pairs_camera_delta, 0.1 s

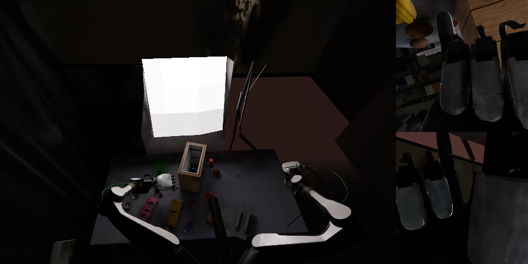R 517 277 1063, 0 67 74, -28 71 -65, 66, tips 15 115 75, 16 25 82, 19 75 9, 38 72 0, 53 70 -9. L -189 376 1145, 23 86 46, 91 -35 20, 66, tips 26 -120 71, 27 -29 75, 21 -77 4, 37 -74 -6, 52 -73 -17. Camera 1165, 1 -67 -74

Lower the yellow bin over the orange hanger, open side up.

R: position x=+2 y=-1 z=-2 rotation rx=+0.1 ry=-0.3 rz=-0.2 grip=-3 thumb thumb_x=+0 thumb_y=+0 thumb_z=+0 index index_x=+0 index_y=+0 index_z=+0 | L: position x=+31 y=+39 z=-36 rotation rx=+4.3 ry=+10.3 rz=+16.5 grip=+21 thumb thumb_x=-1 thumb_y=-4 thumb_z=+0 index index_x=-1 index_y=+3 index_z=+0
